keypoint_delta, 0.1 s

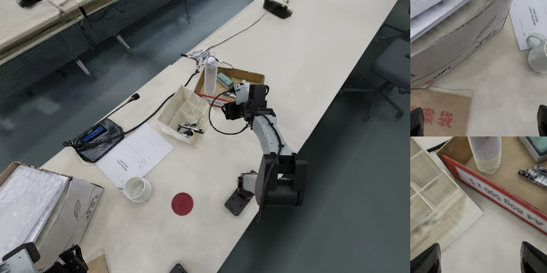R 116 682 478, -41 67 62, 90 18 40, 65. L -342 536 -74, -36 81 46, 78 0 62, 91. Camera 830, 1 90 44, 100 -1 0

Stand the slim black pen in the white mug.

R487513458477477482451473509 L500500500504500503497500498
